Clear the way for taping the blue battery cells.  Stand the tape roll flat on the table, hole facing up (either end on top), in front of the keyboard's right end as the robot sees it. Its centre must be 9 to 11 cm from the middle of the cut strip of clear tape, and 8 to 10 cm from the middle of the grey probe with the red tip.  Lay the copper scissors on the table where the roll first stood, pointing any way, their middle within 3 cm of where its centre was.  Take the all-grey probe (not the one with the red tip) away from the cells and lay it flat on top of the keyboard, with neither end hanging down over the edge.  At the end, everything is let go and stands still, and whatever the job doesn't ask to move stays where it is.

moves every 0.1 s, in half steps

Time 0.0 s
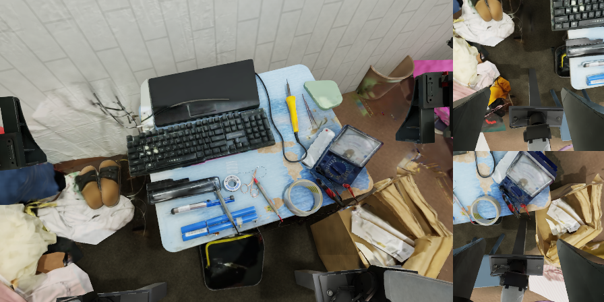C566 R587599302496590544600500510087 L411598290498587549599497511087

L528514503498512502460
L554528504495524506460
L552522506497524506470
L554516502501526506492
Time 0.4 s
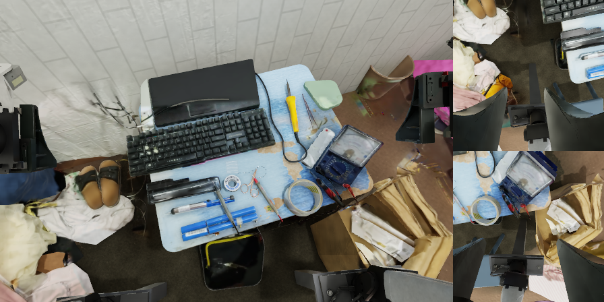C566 R587599302496590544600500510087 L418603290502590544600498501043

L560516503503530508500
L562518501501532508500
L566522503499534508500
L568524505501534510500
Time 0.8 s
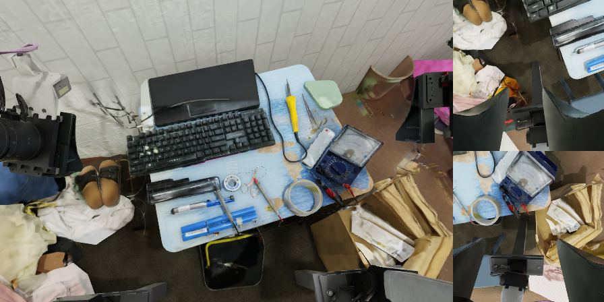C566 R587599302496590544600500510087 L429608291507591541599500483041

L564522505501532508500
L564522503501534508500
L566524505499534508500
L562526505499532508500
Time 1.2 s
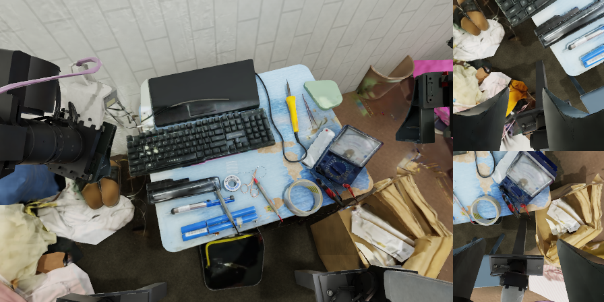C566 R587599302496590544600500510087 L441613291511592538594503466041

L563532509497534508500
L567538509497536510500
L565536509497534510500
L567536509497534508500
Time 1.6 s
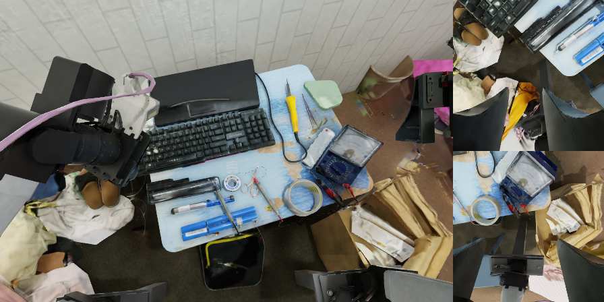C566 R587599302496590544600500510087 L452619292514593534586505449041

L569536512501536506500
L565536509501534506500
L568538505501536506500
L572538508503538506500
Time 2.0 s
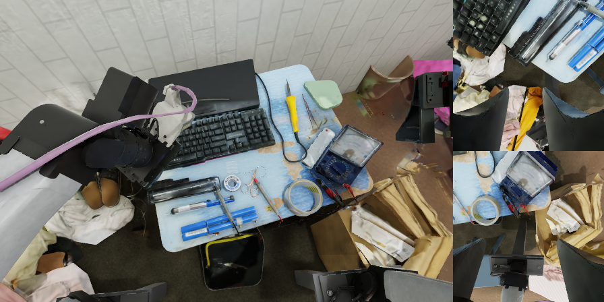C566 R587599302496590544600500510087 L463624293518593532576508435041

L570536508501536506500
L570538506501538506500
L574538508504538504500
L570536506504536504500
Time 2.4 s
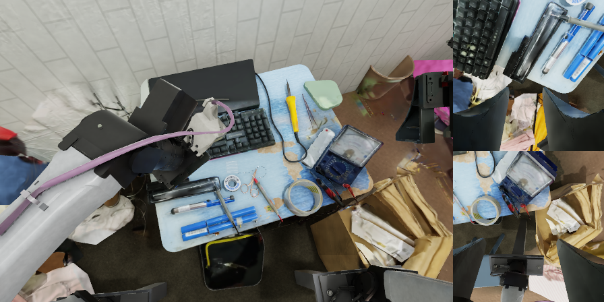C566 R587599302496590544600500510087 L475630294521593529562510422041

L570540504504538504500
L574542506504540504500
L570538506504538504500
L574540504501538506500
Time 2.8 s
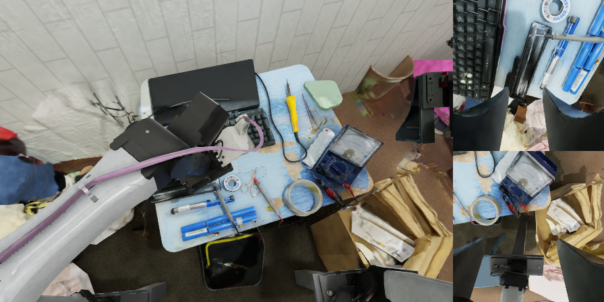C566 R587599302496590544600500510087 L485638295523594526547512412041

L580534507504540504500
L581526511504538502500
L583522515504540502500
L587524516504542502500
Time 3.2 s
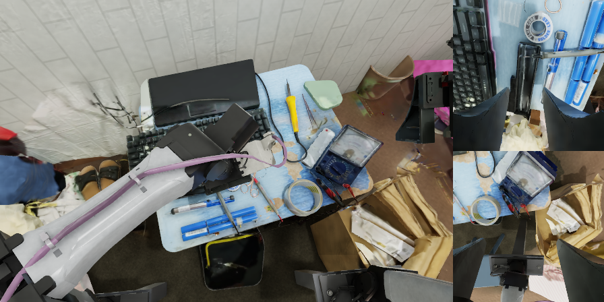C566 R587599302496590544600500510087 L495645295522595520529513405041

L581524513502538500500
L576532508498538504500
L569532510498536504500
L564530507496534504500
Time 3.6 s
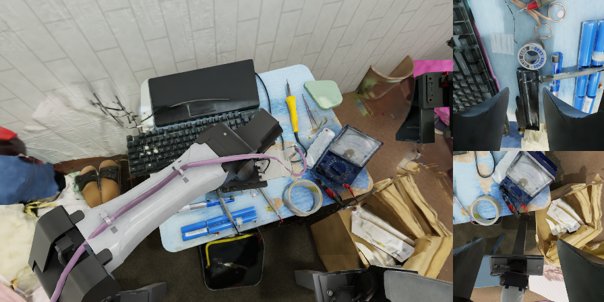C566 R587599302496590544600500510087 L505652297520597515513512402041

L552522502496528502500
L544516503496526500500
L540514502496522500500
L536514502496520500500
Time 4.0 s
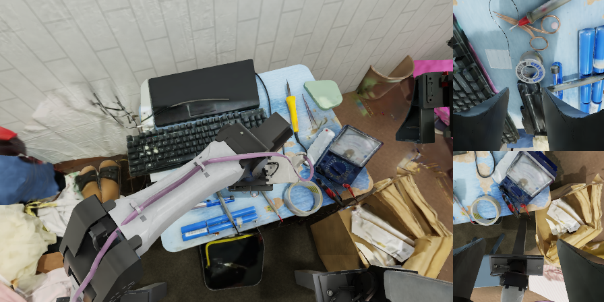C566 R587599302496590544600500510087 L508656297518598510503510401041

L534514500496518500500
L532512498496518500500
L532510498498516498500
L532510498496516498500
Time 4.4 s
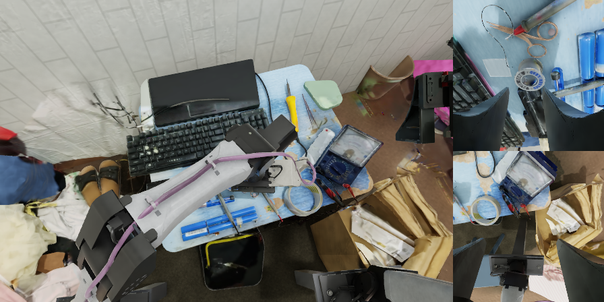C566 R587599302496590544600500510087 L510659297515599507497508400041

L530510497496514498500
L528506499496512496500
L526502499498510496500
L524496499499508494500
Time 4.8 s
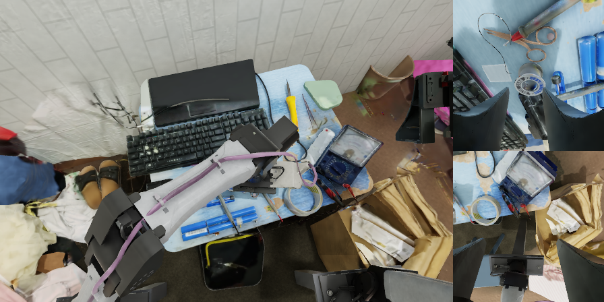C566 R587599302496590544600500510087 L511661297514599505494506400041

L525496497499506494500
L523496496499506494500
L523496496499506494500
L519498496498506496500
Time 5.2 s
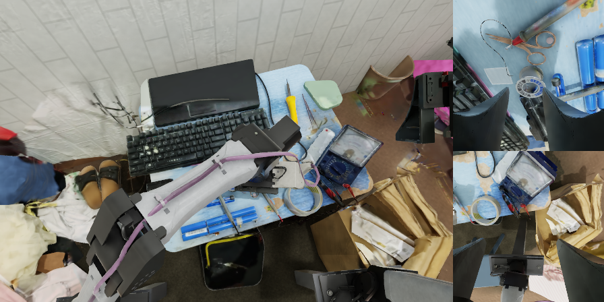C566 R587599302496590544600500510087 L513661297516599505492506401041

L510500497
L504502498
hold
hold
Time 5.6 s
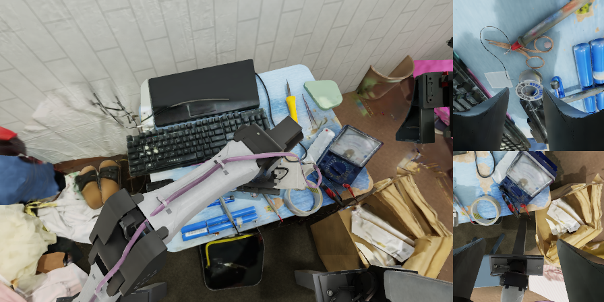C566 R587599302496590544600500510087 L514661297516599504490506401041

hold
L503516490499504506500
L504534482497510512500
L504546482494512515500
L499548492494510517500
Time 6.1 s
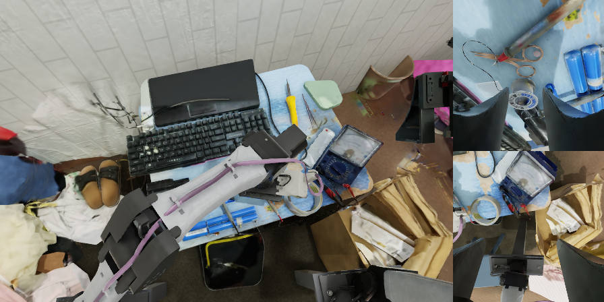C566 R587599302496590544600500510087 L515665294512599500486502401041

L496530504499506512500
L495520510501502508500
L495516510501500506500
L495512510
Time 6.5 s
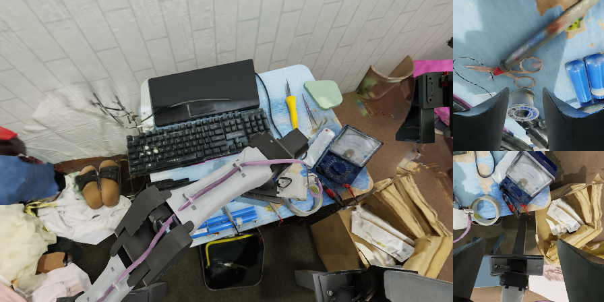C566 R587599302496590544600500510087 L515671294508600497484498401041

L493516507
L493516507
L493516505501500506500
L491518505
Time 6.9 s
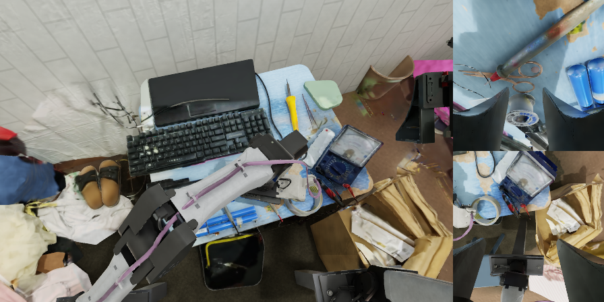C566 R587599302496590544600500510087 L515673293507600496484497401041

L493522507
L491518505
L493516505
L491516505
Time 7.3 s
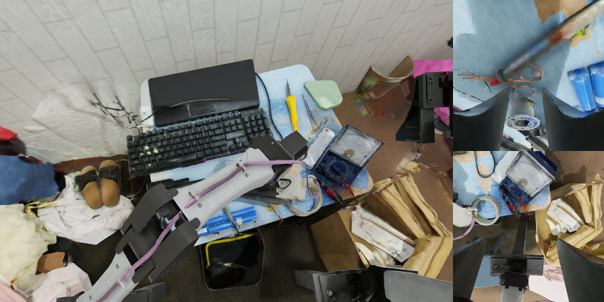C566 R587599302496590544600500510087 L515674294506600496484497401041

L490516503
L490514503
L490514503
L490516503
L490514501
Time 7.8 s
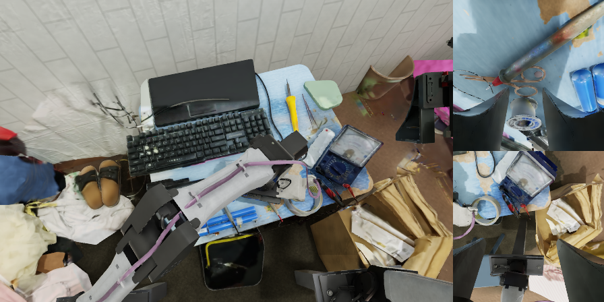C566 R587599302496590544600500510087 L515674294506600497483498401041

L488514499
L490514499
L490514499
L490514499
L490514497
L490514497
L488506499
L488500499
L488500499
L490502499
L490508499
L490514499
L490512499
L490512497
L490512497
L490512499
L490512499
L490512497
L490512497
L490512497
L490512497
L490512499
L490512497
L490512497
L490512497
L490512499
L486498498
L484484498
L486486498
L492488501
L496494502
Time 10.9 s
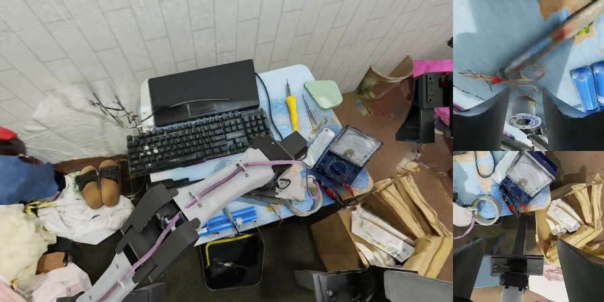C566 R587599302496590544600500510087 L515674294505600497483498401041

L496500502
L496502502
L494506499
L496512500
L494512499
L494512499
L494512499
L494512499
L494512499
L494512499
L494512499
L494512499
L494512499
L494512499
L494512499
L494512499
L494512499
L494512499
L494512499498498500460
L494512499498498500460
L494510499498498500475
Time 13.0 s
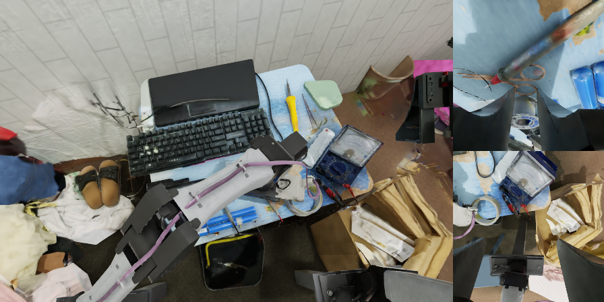C566 R587599302496590544600500510087 L515674294505600497483498401027

L494510497498498502475
L494510497498498502475
L496500498
L499490494
L499490488498496500490
L502490484500492500490
L500490482498490500490
L498490478498480500490
L499490474498470500490
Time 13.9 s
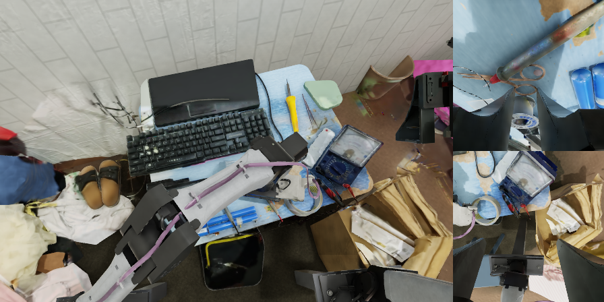C566 R587599302496590544600500510087 L514674294505600498488499401027

L501490472498462500490
L501490470498458500490
L503490474498456500490
L502490478498454498490
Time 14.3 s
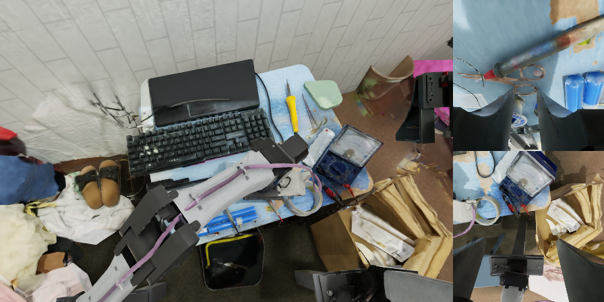C566 R587599302496590544600500510087 L514674292504600499506499400027

L502490482498466498490
L502488486498478498490
L501490488498486498490
L503488488498490498490
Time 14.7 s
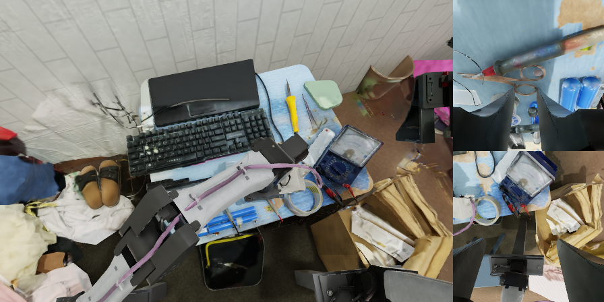C566 R587599302496590544600500510087 L514674291504600500515499401027

L503490488498492498490
L503488490498494498490
L503490490
L503490490
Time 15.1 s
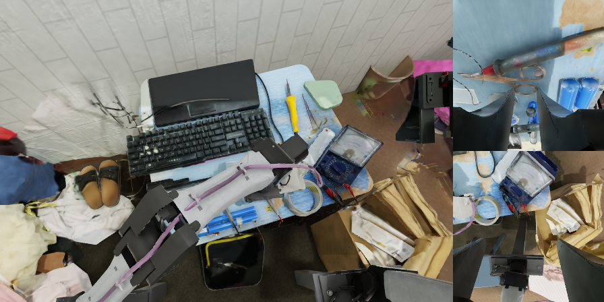C566 R587599302496590544600500510087 L514674291504600500518499402027

L503490492
L504490496
L504490498
L504490500
